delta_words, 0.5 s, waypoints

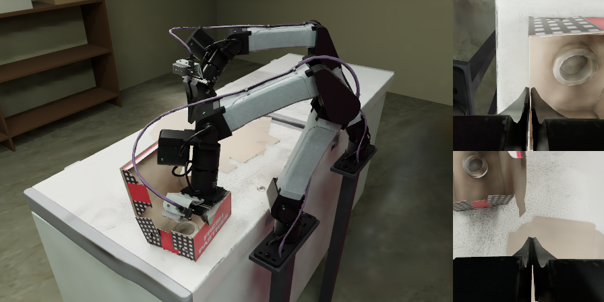R -100 444 914, -49 59 -64, -81 -4 59, 0. L -45 574 641, -10 97 -23, -89 2 45, 2. Camera 651, 0 52 86, 100 0 0

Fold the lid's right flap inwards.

R left 40 down 72 near 14 tipnear 2 cw 1 tipright 3 L right 0 close 2
